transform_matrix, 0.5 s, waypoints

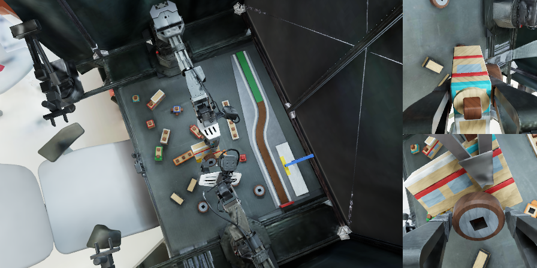R -27 -106 275, 2 77 -64, 89 -30 -34, 51. L -4 -59 279, 1 -64 -77, 0 -77 64, 31. Camera -107 -197 1349, 8 18 -98, 93 -37 1
right matrix: 0.451 0.893 0.018 -0.027 0.564 -0.300 0.769 -0.106 0.692 -0.337 -0.639 0.275; gripper: 0.051
left matrix: 1.000 0.000 0.014 -0.004 0.009 -0.766 -0.643 -0.059 0.011 0.643 -0.765 0.279; gripper: 0.031

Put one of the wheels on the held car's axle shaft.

right matrix: 0.451 0.892 0.022 -0.026 0.569 -0.307 0.763 -0.110 0.688 -0.332 -0.646 0.277; gripper: 0.010
left matrix: 1.000 -0.006 0.021 -0.004 0.009 -0.767 -0.642 -0.058 0.020 0.642 -0.767 0.278; gripper: 0.000
